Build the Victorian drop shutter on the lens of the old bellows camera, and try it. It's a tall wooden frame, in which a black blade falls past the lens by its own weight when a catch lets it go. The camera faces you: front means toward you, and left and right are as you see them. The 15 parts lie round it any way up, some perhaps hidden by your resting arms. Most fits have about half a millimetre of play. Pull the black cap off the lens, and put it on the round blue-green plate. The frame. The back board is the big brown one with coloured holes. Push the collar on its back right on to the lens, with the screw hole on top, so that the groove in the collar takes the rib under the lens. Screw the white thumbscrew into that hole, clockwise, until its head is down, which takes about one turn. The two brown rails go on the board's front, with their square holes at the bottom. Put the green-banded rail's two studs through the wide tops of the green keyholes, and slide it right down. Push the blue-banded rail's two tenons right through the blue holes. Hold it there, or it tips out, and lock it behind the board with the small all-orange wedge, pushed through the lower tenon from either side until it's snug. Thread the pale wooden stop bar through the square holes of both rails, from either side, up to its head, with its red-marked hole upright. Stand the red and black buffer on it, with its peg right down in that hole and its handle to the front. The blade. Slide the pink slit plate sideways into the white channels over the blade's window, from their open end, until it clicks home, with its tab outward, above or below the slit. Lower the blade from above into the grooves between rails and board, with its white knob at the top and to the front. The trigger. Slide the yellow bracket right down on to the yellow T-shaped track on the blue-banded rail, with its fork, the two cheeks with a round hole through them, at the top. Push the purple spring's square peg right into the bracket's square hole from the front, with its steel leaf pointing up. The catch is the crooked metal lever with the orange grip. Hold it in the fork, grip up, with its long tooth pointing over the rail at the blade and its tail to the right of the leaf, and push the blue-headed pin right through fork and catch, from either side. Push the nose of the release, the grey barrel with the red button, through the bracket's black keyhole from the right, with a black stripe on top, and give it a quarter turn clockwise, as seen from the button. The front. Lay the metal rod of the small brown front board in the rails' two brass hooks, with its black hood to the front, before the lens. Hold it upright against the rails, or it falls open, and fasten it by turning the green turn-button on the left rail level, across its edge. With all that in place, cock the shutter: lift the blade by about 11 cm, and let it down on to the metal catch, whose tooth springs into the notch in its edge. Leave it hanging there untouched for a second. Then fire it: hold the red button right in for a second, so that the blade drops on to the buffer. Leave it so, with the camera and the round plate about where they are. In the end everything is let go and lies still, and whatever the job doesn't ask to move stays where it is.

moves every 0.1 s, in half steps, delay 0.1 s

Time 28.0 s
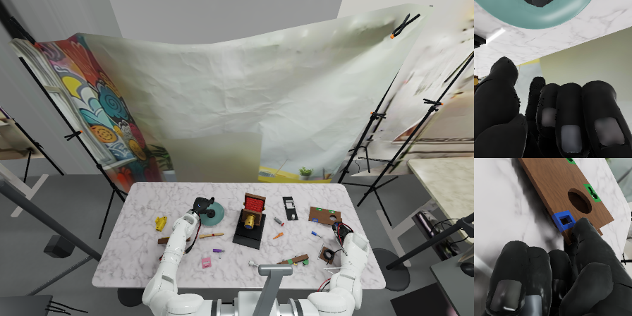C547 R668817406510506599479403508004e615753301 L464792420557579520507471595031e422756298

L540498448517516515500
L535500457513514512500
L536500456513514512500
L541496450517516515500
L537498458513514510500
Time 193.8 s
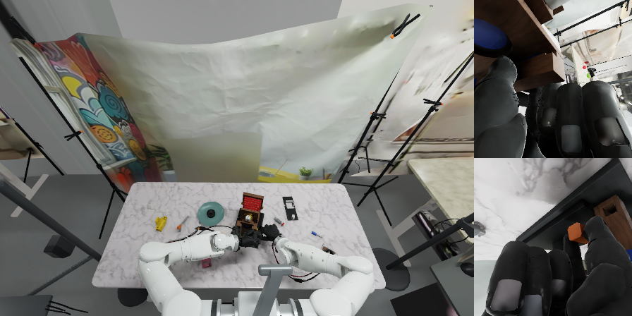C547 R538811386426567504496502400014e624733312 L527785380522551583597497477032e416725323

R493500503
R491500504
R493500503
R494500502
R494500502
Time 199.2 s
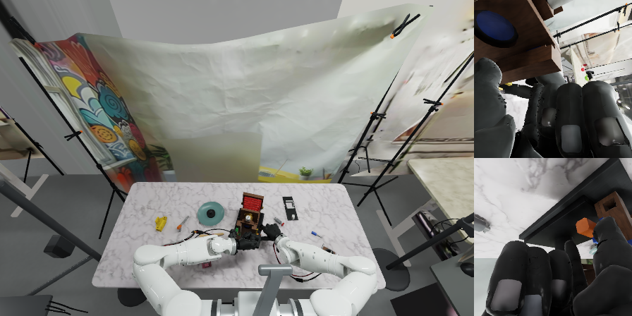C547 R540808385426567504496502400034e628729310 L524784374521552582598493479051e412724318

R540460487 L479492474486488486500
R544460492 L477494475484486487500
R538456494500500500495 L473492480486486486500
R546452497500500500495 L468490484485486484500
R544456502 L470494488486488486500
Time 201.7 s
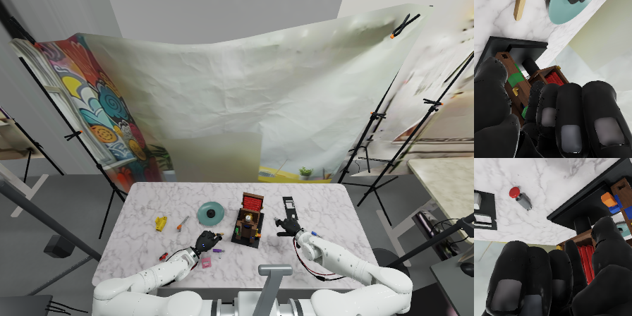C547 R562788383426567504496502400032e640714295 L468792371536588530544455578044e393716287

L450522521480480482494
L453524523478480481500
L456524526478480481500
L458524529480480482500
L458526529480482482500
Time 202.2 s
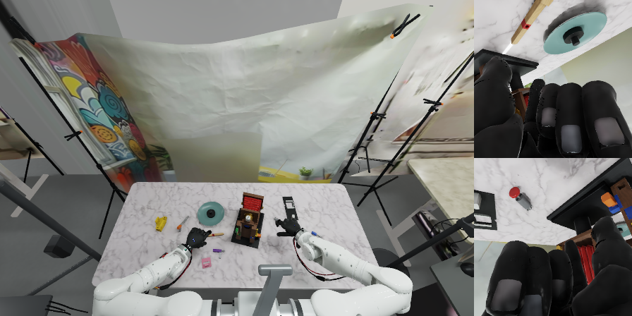C547 R562788383426567504496502400032e640714295 L456799377547586520521467592038e394717288

L460526530478482481500
L459528533478480481500
L461530532478480483500
L462530530478480483500
L478518519487488490500
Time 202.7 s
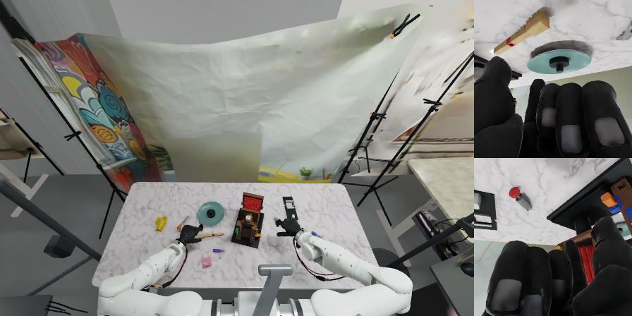C547 R562788383426567504496502400032e640714295 L446806385560579512499485599038e395720291

L481516518490490491500e507502519
L483520517487488488500e508504521
L481520518487490490500
L489512511492494495500
L497512508495496498500
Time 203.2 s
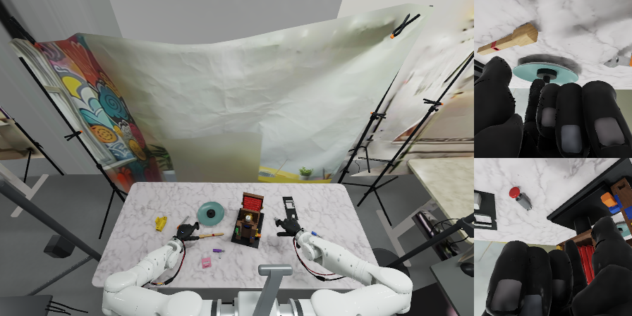C547 R562788383426567504496502400032e640714295 L442810388566575510490496599038e397722294

L504514505
L506516504497498497500
L505516502
L505514502497498499500
L505514502497496497500
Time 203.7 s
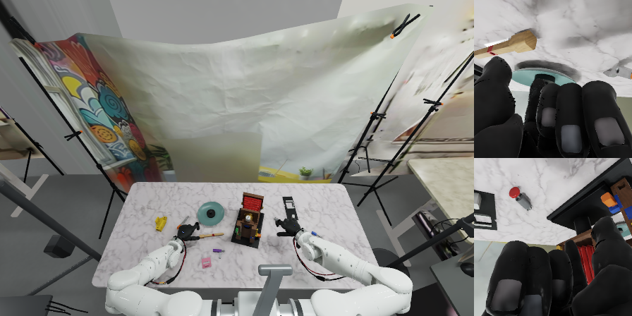C547 R562788383426567504496502400032e640714295 L443813389567573510488498599038e398724296

L503514503
L501508502
hold
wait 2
L510514505
L520526507
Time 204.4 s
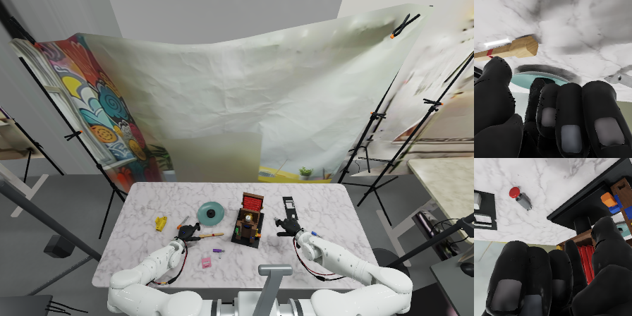C547 R562788383426567504496502400032e640714295 L444816389568573510486499599038e399726297

L523528504
L511526502
L504524500
L502522499
L502518499
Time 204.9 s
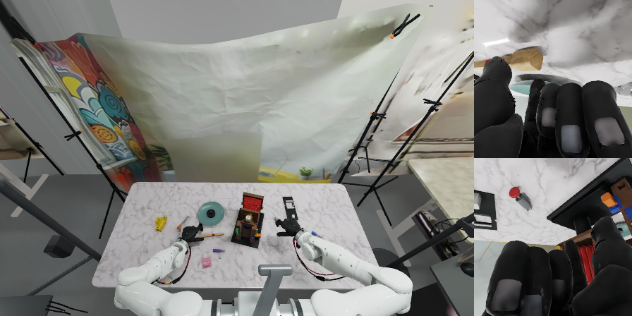C547 R562788383426567504496502400032e640714295 L447821390568573510486499599038e402730300

L504516499
L504514499
L501516497
L501516497
L501510497497502499463
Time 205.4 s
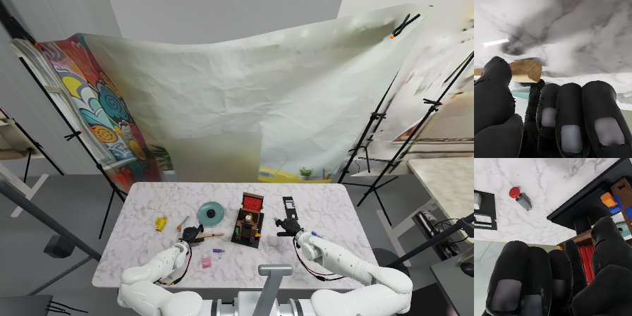C547 R562788383426567504496502400032e640714295 L447825390568573510486499599038e404732301

L501504497497502499463
L497504499498500501488
L497504499499500503488
L497502499501500502488
hold
hold
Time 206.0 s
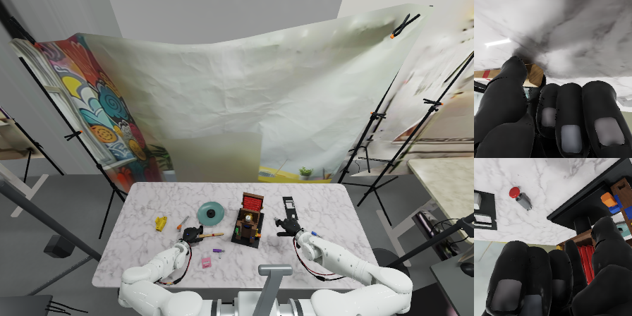C547 R562788383426567504496502400032e640715295 L448825390568573510487499599017e403732301

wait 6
R478508483507492495500 L500488500
R457518465513486490500 L500472500498502501490
R441526452513484490500 L501458502
R462518468507490495500 L505466507
R462516468506490493500 L513474510501510497490
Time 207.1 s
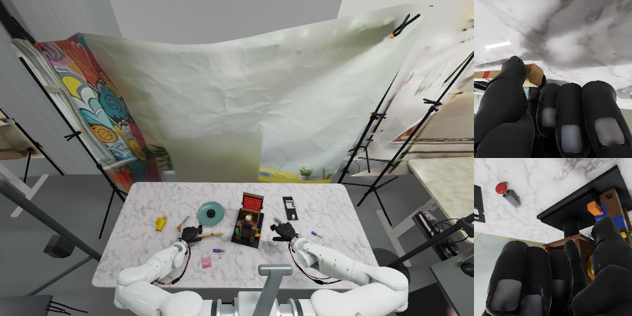C547 R554792376430571503505510401032e639717297 L447821389567574508487501599017e402729300

R454518464513488489500 L518472514500520496490
R439522453513484490500 L514468520500520496490
R462514470507490495500 L510478513501512497490
R459512473509490495500 L520492518501512497490
R448512471513486489500 L532504522501518497490
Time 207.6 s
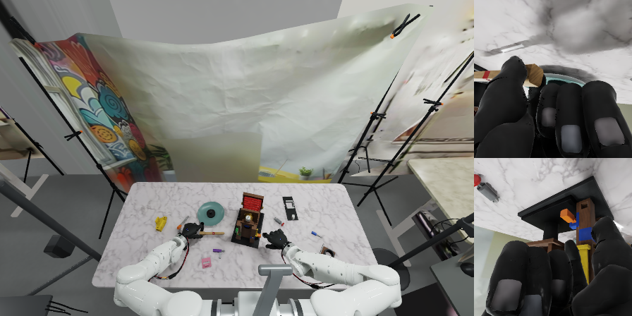C547 R543795370436577505516520403032e636721300 L450817391569572498502502600017e403728303

R434516457511484489500 L537504529501522497490
R460510475509490495500e487526510 L519500522499512498490
R456506481508490493500e483526511 L521498520500512500490
R442502484513488489500 L534502515501518497490
R427500479513484490500 L543502518500520496490
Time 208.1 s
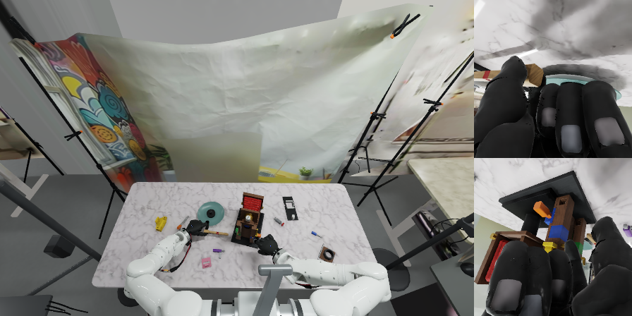C547 R529797363443582506529528409032e631727306 L458819395569571486518502598017e408731309

R457502484509490495500 L524500512501512497490
R458504493510490492500 L516494509
R443510496513486489500 L520494501
R427508494515484488500e453534533 L529492497499504498490
R437522503516486487500e450538526 L521494498
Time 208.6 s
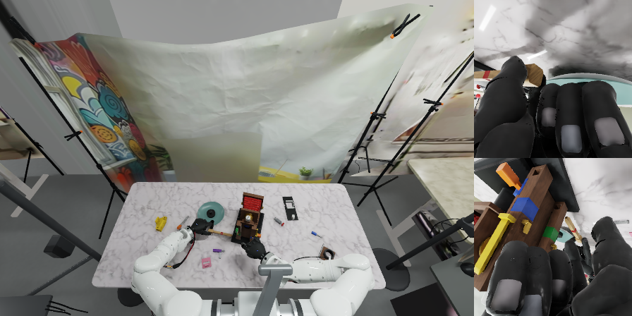C547 R514799360450586509543534417032e621733315 L463820396568571482523502597017e412733312

R439532509515484488500 L510492505
R447538512515486488500 L506494504
R469526510510492492500 L506494504
R478524511506494493500 L505494502
R476526511508492493500e477522500 L505492502
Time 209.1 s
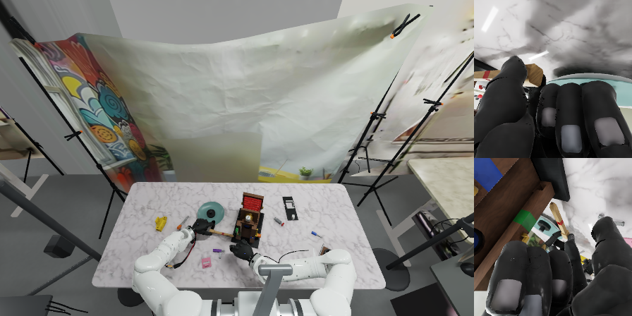C547 R502805361455588513554538425032e610740321 L464820396568571481524502597017e412733313

R476522511508492493500e478524498 L505492502
R485522510504496494500 L505494502
R485514510 L504494505
R488512507504498499500 L504494505
R489510504506496498500 L503494503
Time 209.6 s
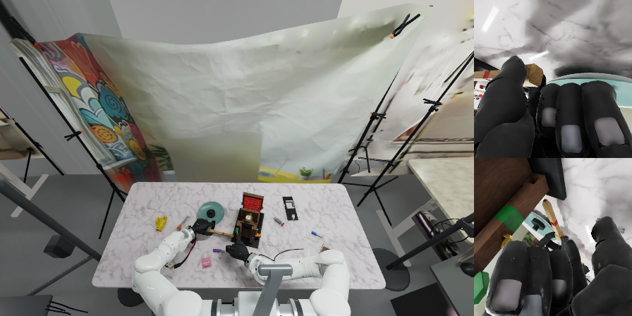C547 R497809363458590515559539430032e605743322 L464820396568570481524502597017e412733313

R489510504503496497500 L505494502
R489512504503496497500 L505494502
R490510506 L505494502
R494508502 L503494503
R497504499 L503494503
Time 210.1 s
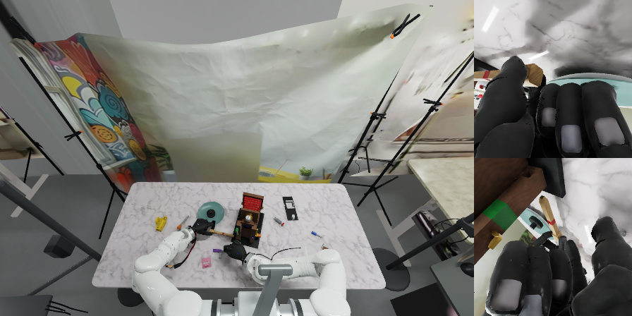C547 R494812364459590516562540432032e603744323 L464820396569570481524502597017e412733313

L503494503
L503494503
L503494503
L501494504
L501496504
L501496504
L501496504
L503496503
L503496503
L503494503
L503494503
L503496503
L503496503
L503496503
L503494501
L504494500
L503496503
L501496504
L503496503
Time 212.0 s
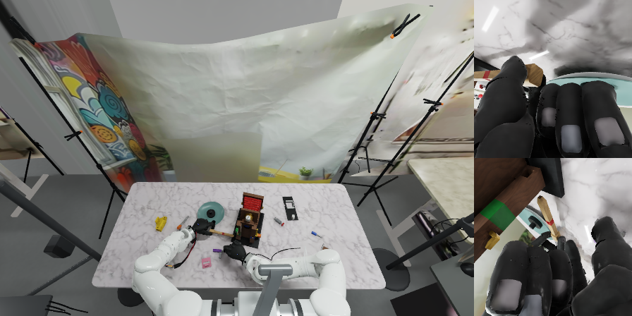C547 R494812364459590516562540432032e602744323 L464819396569570481524502597017e412733313

L505496502
L503494503
L503494503
L503496503
L504496500
L510494503
L514494503502502499490
L515492505
L517492504502504499490
L514494503
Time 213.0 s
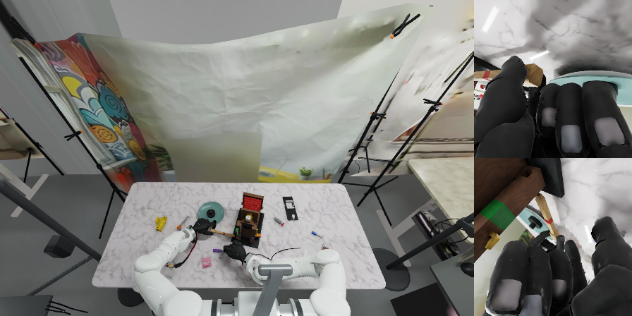C547 R494812364459590516562540432032e602744323 L466819396568571481525502597017e412733313

L511494502
L509496501
L511496500
L509496501
L511496500
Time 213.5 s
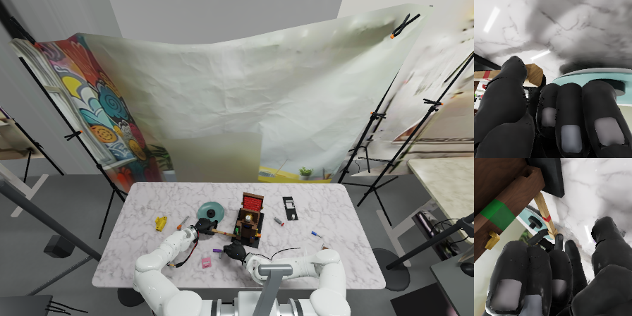C547 R494812364459590516562540432032e602744323 L468819396568571481526501597017e412733314

L513496499
L516496498
L514496499
L514496499
L516496498
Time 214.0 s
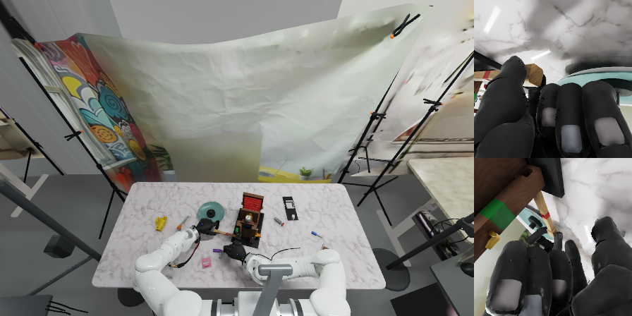C547 R494812364459590516562540432032e602744323 L471819396568571481526501597017e412733314

L516496498
L516498498
L516498498
L516498498
L518498497
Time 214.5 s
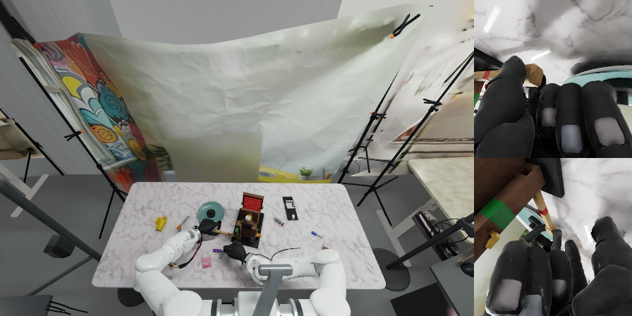C547 R494812364459590516562540432032e602744323 L474819395568571481526501597017e413733314

L518498497
L518498497
L518496497
L518496497
L518496497
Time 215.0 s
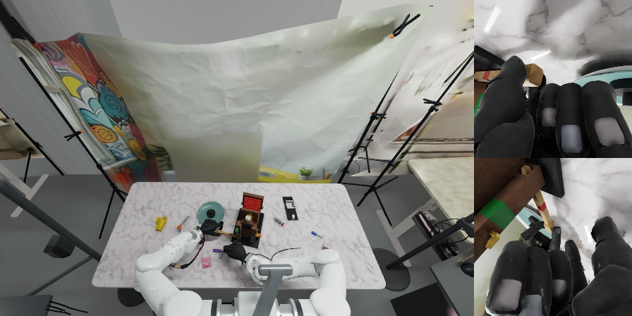C547 R494812364459590516562540432032e602744323 L477819394568571481526501597017e413734314

L518498497
L518498497
L518496497
L518496497
L518496497
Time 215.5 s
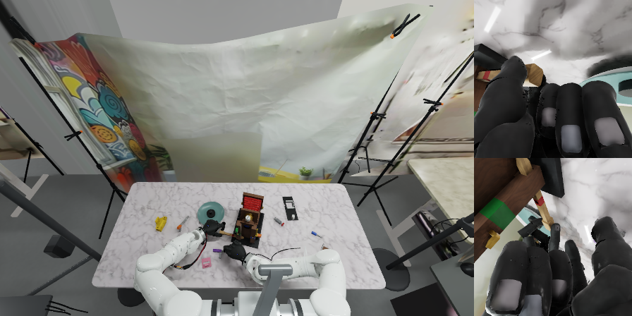C547 R494812364459590516562540432032e602744323 L480819393568571481526501597017e413734314

L518498497
L518498497
L518496497
L518496497
L518496497
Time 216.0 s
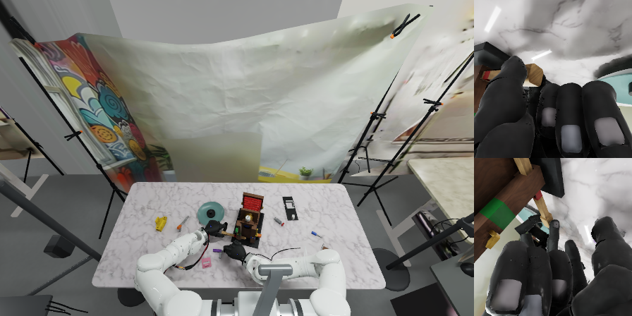C547 R494812364459590516562540432032e602744323 L484819392568571481526501597017e414734314

L518496497
L516496498
L516496498
L516498498
L516496498
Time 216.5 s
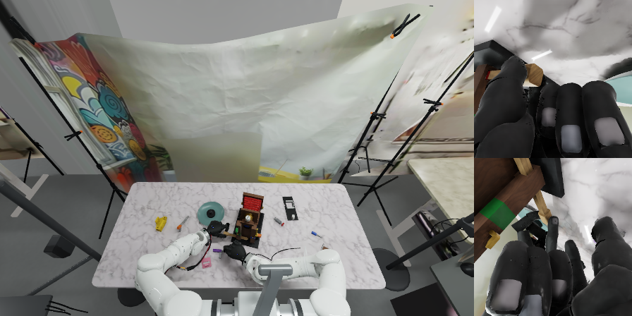C547 R494812364459590516562540432032e602744323 L487819392568571481526501597017e414734314

L514496499
L511496500
L506496500
L504496500
L504496500
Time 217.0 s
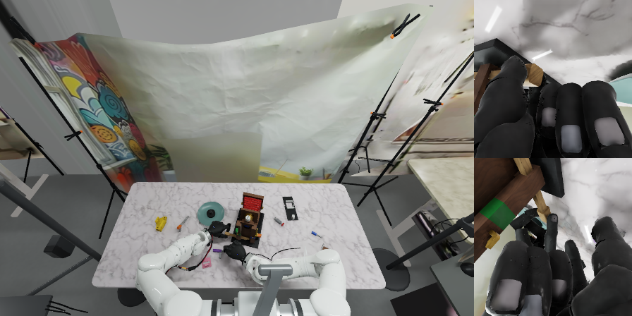C547 R494812364459590516562540432032e602744323 L488819391568571481526501597017e414735315

L503496501
L503496501
L503496501
L503496501
L503496501
L503498501
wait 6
L503500501
L504500499
L506500498
L506500498
L506500498
L508500499
L508500499
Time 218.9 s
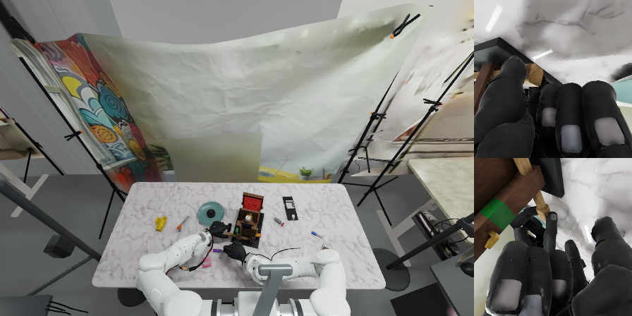C547 R494812364459590516562540432032e602744323 L490819391568570481526501597017e415735315

L507500497
L507500497
L507500497
L507500497
L506500498
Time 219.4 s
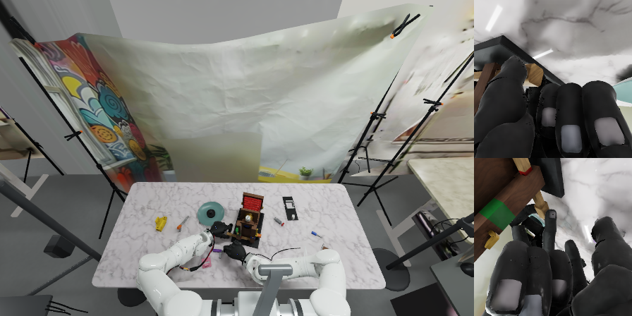C547 R494812364459590516562540432032e602744323 L491819391568570481526501597017e415735315

L510500498
L514500497
L516500496
L518500495
L519498495
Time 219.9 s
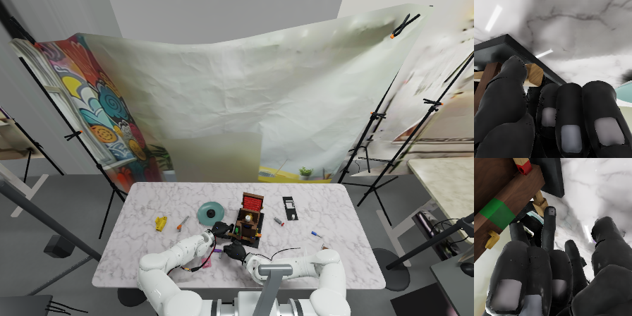C547 R494812364459590516562540432032e602744323 L494819390568570481526501597017e416736315

L514500497
L514500497
L514500497
L514500497
L514498497
